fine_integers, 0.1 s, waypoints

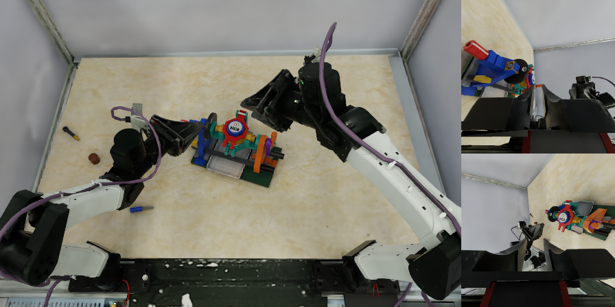R 308 -54 307, 67 59 -46, -8 -55 -83, 38. L 335 85 193, 81 -58 -9, -4 -21 98, 17. Camera -167 -35 953, 49 4 -87, 1 -100 -4
30839,-5445,30737,-20701,5072,-7420,3847,33466,8506,19330,16171,6403,8595,1679

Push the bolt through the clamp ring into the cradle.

30772,-5467,30716,-20674,5001,-7476,3806,39160,15820,19205,18592,8155,11634,3742
